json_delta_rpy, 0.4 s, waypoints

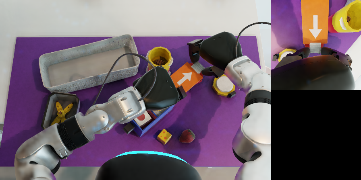R 406 -115 66, -4 33 -94, 68 70 22, 24, tips -30 67 135, -29 99 126, -56 41 57. L 287 -13 99, 18 4 -98, 40 -92 4, 45, tips 5 56 133, 6 110 136, 44 42 57. Camera 13 6 855, 37 4 -93, 8 -100 -1

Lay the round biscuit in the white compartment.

{"right": {"position": {"x": -0.5, "y": -0.2, "z": -0.1}, "rotation": {"roll": -0.2, "pitch": 0.2, "yaw": 0.4}, "grip": 0.00, "thumb": {"thumb_x": 0.1, "thumb_y": 0.5, "thumb_z": -0.2}, "index": {"index_x": -0.4, "index_y": 1.3, "index_z": 0.3}}, "left": {"position": {"x": 3.5, "y": -1.4, "z": 1.9}, "rotation": {"roll": -0.2, "pitch": -0.3, "yaw": 0.4}, "grip": 0.00, "index": {"index_x": 0.0, "index_y": 0.1, "index_z": 0.0}, "middle": {"middle_x": 0.0, "middle_y": 0.0, "middle_z": -0.1}}}
